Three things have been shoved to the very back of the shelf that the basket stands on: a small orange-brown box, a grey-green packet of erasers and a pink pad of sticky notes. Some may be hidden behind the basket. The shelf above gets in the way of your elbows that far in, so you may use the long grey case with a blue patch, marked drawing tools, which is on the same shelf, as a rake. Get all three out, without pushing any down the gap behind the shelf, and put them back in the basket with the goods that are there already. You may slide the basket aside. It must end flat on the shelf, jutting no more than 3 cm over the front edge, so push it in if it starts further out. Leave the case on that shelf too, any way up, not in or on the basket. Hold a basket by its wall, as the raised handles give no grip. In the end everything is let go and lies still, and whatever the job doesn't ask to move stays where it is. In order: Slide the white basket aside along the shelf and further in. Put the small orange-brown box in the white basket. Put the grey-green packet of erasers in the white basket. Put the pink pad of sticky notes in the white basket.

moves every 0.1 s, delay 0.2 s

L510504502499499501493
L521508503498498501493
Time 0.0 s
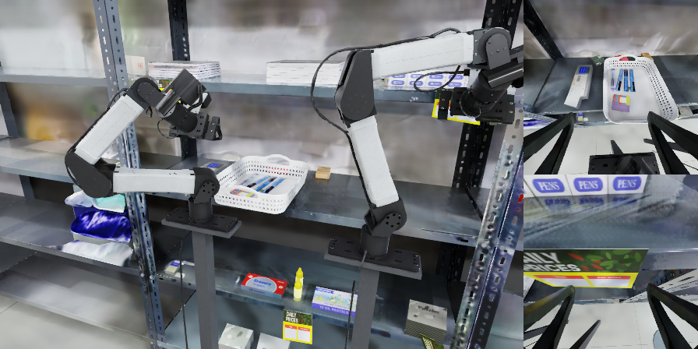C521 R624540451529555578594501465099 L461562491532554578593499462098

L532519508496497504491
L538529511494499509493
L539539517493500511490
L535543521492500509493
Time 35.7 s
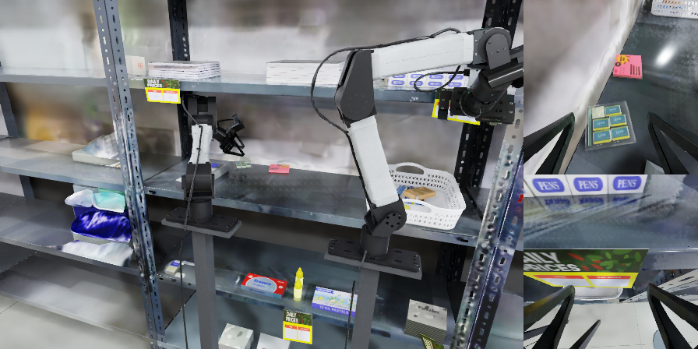C521 R624540451529555578594501465099 L483603592579561509505508400097

L498523492489497501500
L500519492491498500500
L501515494493498499500
L501514495494498499500
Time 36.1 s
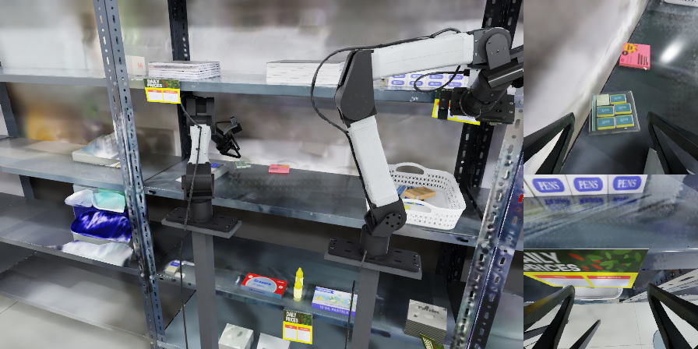C521 R624540451529555578594501465099 L479606593575565511510505401097

L501514494493498499500
L501510495494499499500
L501508496495499499500
L501508498497499499500
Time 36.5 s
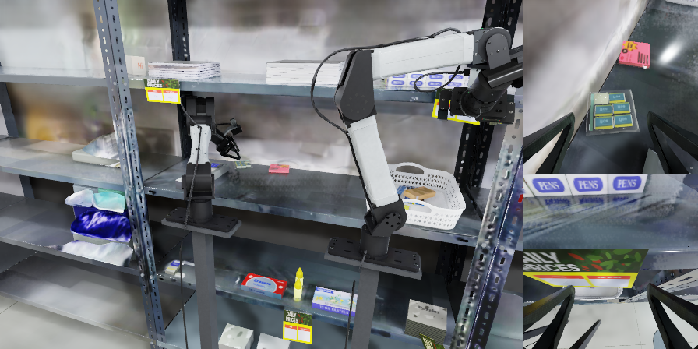C521 R624540451529555578594501465099 L479607592575566510511503401097

L501505499
L501503498
hold
hold
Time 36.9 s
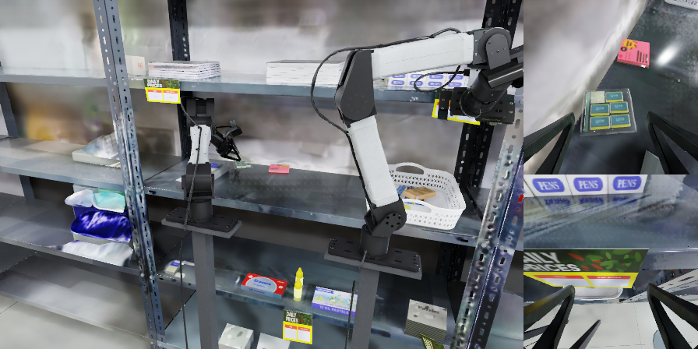C521 R624540451529555578594501465099 L479609591575566508512499401097

hold
L505502502501501500500
L510504503502501501500
L514507504502500502500
L516507502500500503500
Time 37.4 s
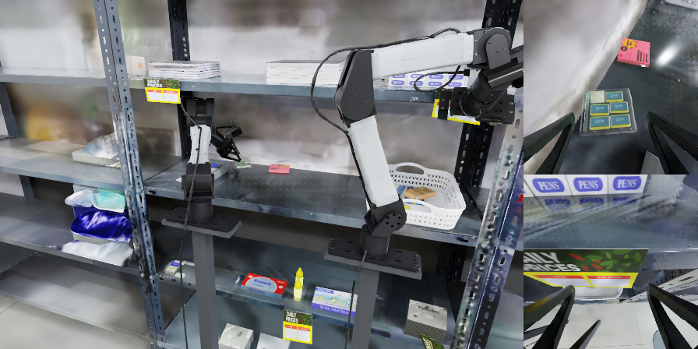C521 R624540451529555578594501465099 L479610592575566509512500401097

L520500502501501504500
L520495504503501504500
L515500502502500506500
L510500502501500508500
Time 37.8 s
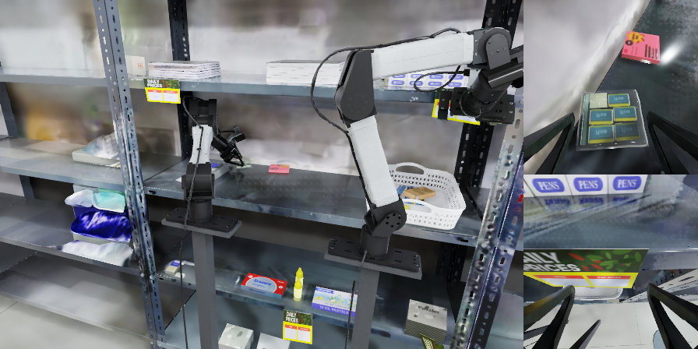C521 R624540451529555578594501465099 L483616593574567510513500401097

L505503502502500509500
L503506502502500508500
L502507501502501506500
L502510500502502506500
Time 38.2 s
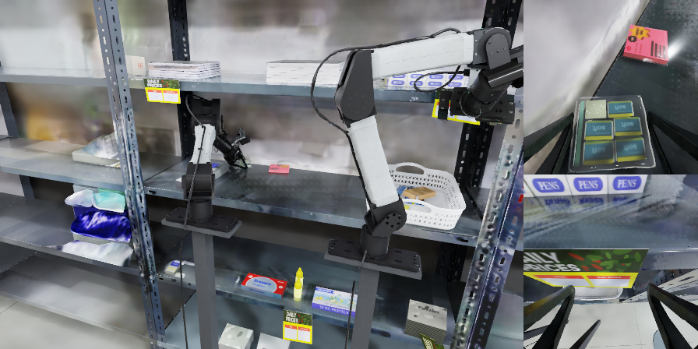C521 R624540451529555578594501465099 L486618593571569510514500401097

L502509500502502506500
L502509499502502506500
L502509498501502507500
L502509498501503507500
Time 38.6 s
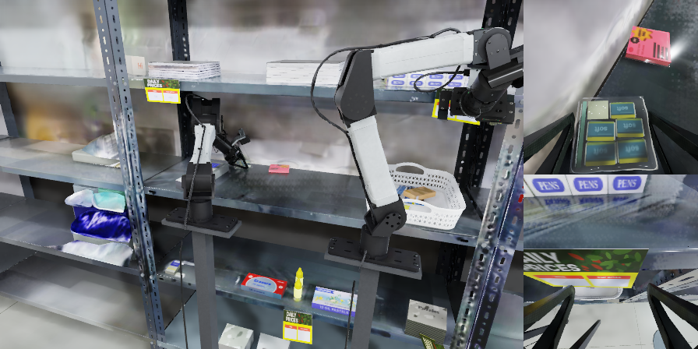C521 R624540451529555578594501465099 L486618594572569511515500401097

L502509498501503507500
L502509499501503507500
L502509499501503506500
L502509499501502506500
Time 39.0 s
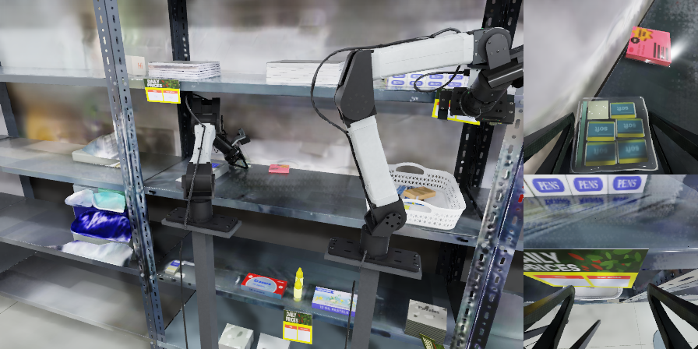C521 R624540451529555578594501465099 L486618594572569511515500401097

L501509499501502506500
L501509498501502506500
L501509498501502505500
L501509498500502505500
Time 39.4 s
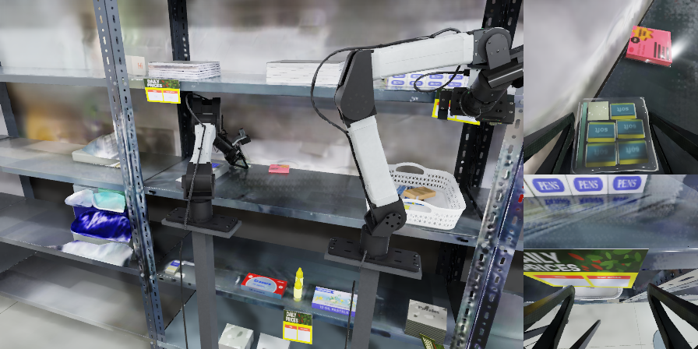C521 R624540451529555578594501465099 L486618594571569511515501401097

L501509498500502505500
L500509498500502505500
L501509498500502505460
L501509498500502505460
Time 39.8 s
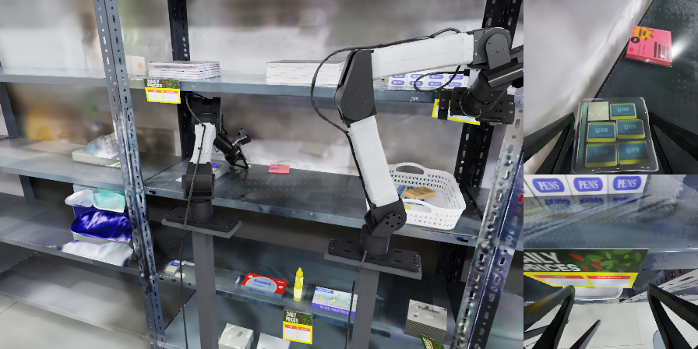C521 R624540451529555578594501465099 L486618594571569512515501401097

L499509499501502505460
L497509498500501504460
L497509498500501504460
L497509498500501504460
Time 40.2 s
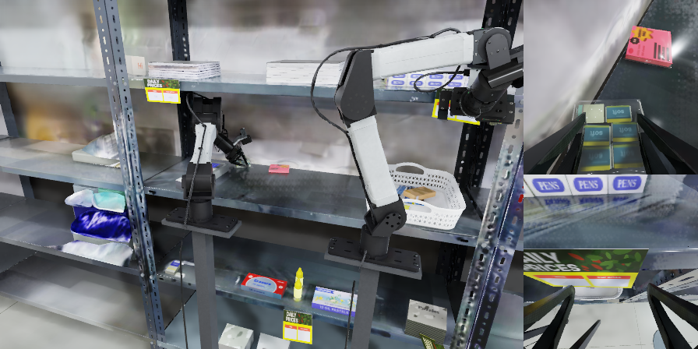C521 R624540451529555578594501465099 L487618594571570511514502401064

L497500498500501503490
L497491498
L495484498501501499490
L492477500502501496490
L485467501503501491490
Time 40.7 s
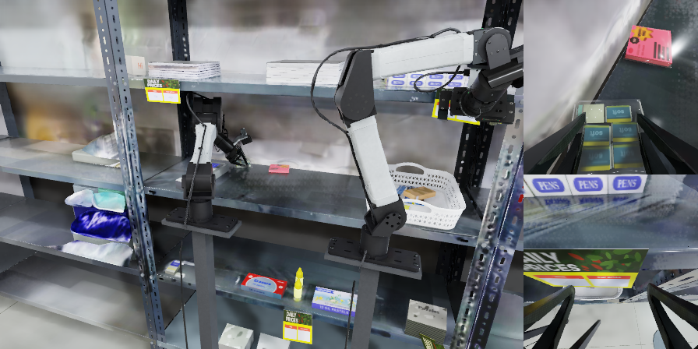C521 R624540451529555578594501465099 L487618593570571510513502401064

L480459503504500487490
L482463509507499487490
L488471509507498487490
L497478506505499489490
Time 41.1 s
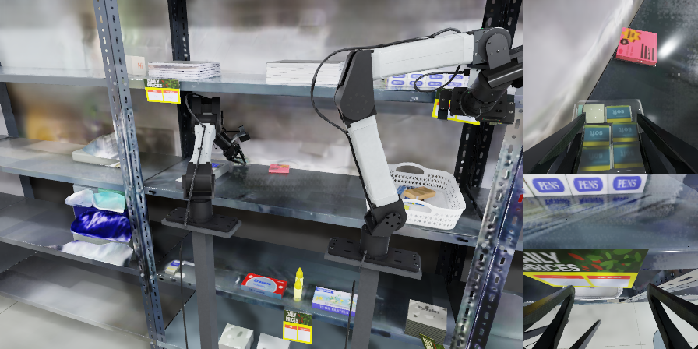C521 R624540451529555578594501465099 L484614591570571507511500401064

L502479504503499489490
L502480504502499489490
L502480504502499489490
L501481505503499491490
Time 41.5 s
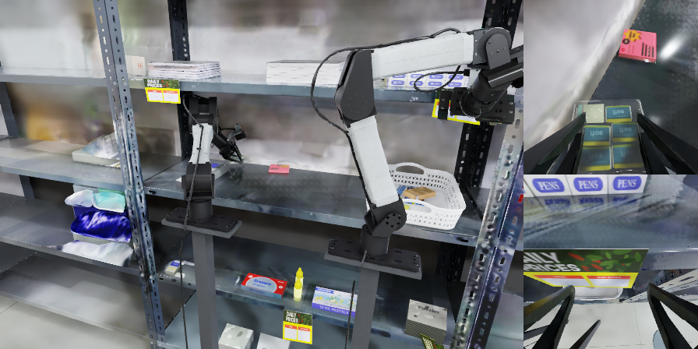C521 R624540451529555578594501465099 L481613592571569509511502401064

L501485504502499492490
L501489502501499494490
L502493502501500496490
L502497500
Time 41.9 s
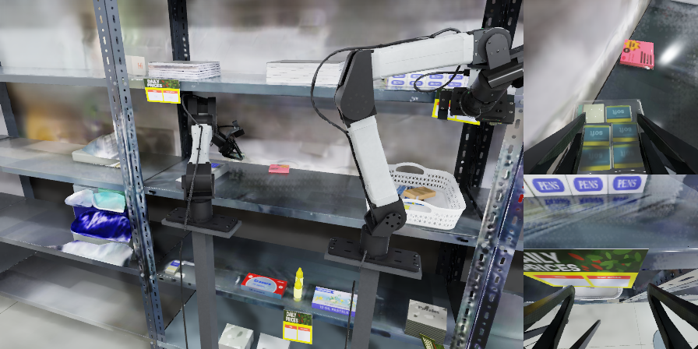C521 R624540451529555578594501465099 L481609593576564511512503401064

hold
hold
hold
hold
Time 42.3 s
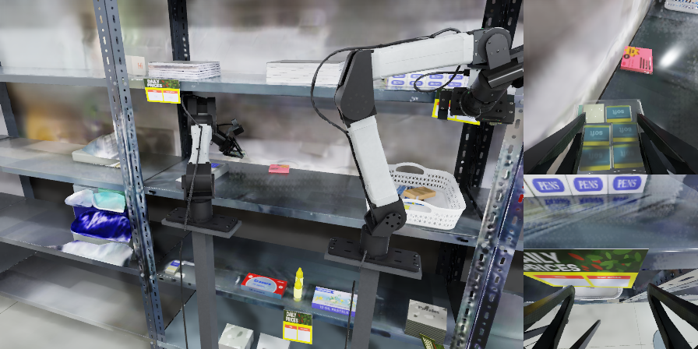C521 R624540451529555578594501465099 L482608593578562511512503401064

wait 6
L511499494499503498490
L521496488499507495490
L536494479498512491490
L548491473498515487490
L562489467499519483490
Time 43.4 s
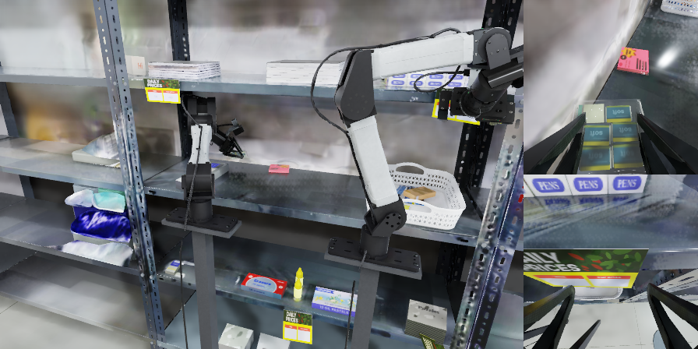C521 R624540451529555578594501465099 L483607591579561508510501400064

L569486463500521481490
L571484459501521480490
L572482459503520481490
L571478457504519482490
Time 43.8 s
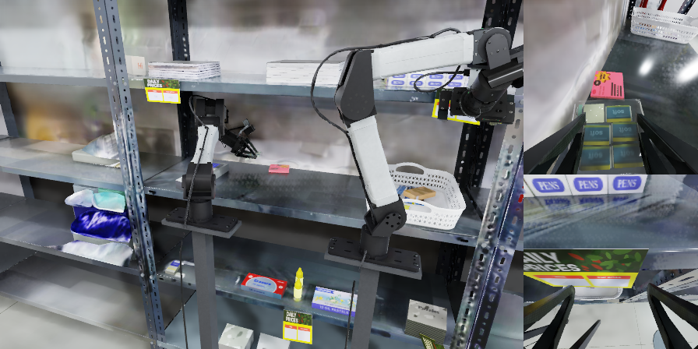C521 R624540451529555578594501465099 L500604580586549489490494401064

L570474455504518483490
L569475454505517484490
L569476454505517485490
L568480454505516487490
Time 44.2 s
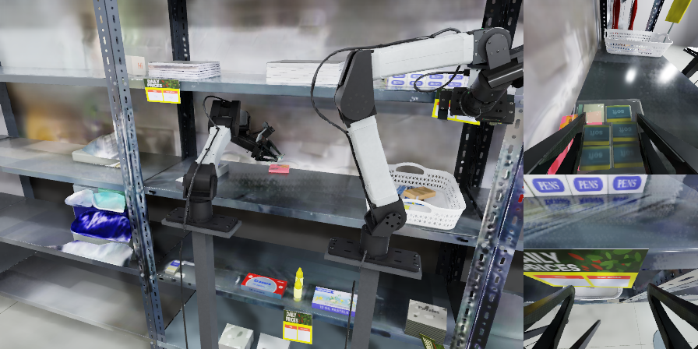C521 R624540451529555578594501465099 L523603565588535469469496405064

L568486455505516488490
L567485454504516489490
L567482454505515490490
L568480457507514490490
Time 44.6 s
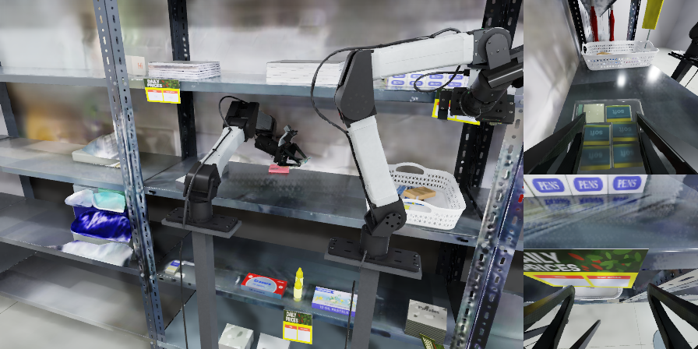C521 R624540451529555578594501465099 L547601548583526451448504414064

L567479457505513492490
L566460462505510492490
L566446467506508490490
L556444477502504493490
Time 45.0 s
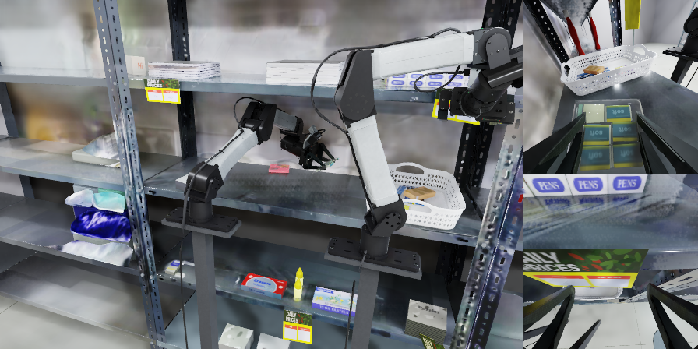C521 R624540451529555578594501465099 L567599536577525442437519425064

L549439485500501493490
L540444493496498495490
L534447497493497498490
L528449497489496501490
